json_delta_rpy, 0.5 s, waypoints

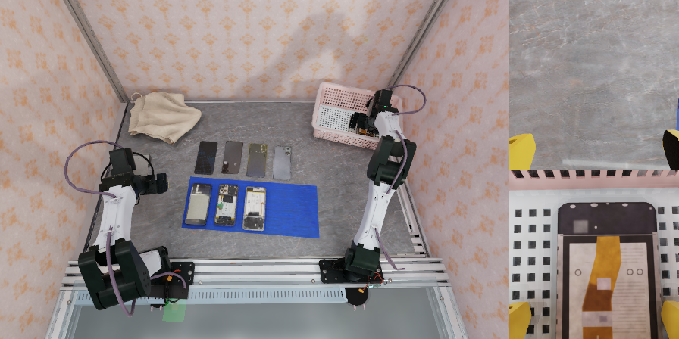R 584 -470 23, 49 -14 -86, -28 -96 0, 90. L 270 365 110, 49 4 -87, 9 -100 0, 86. Camera -166 27 945, 50 -2 -86, -1 -100 2

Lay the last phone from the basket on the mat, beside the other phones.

{"right": {"position": {"x": -1.4, "y": -7.8, "z": 11.1}, "rotation": {"roll": -0.2, "pitch": -0.9, "yaw": 0.2}, "grip": 0.98}, "left": {"position": {"x": 0.0, "y": -0.1, "z": -0.2}, "rotation": {"roll": 0.3, "pitch": 0.0, "yaw": 0.5}, "grip": 0.91}}
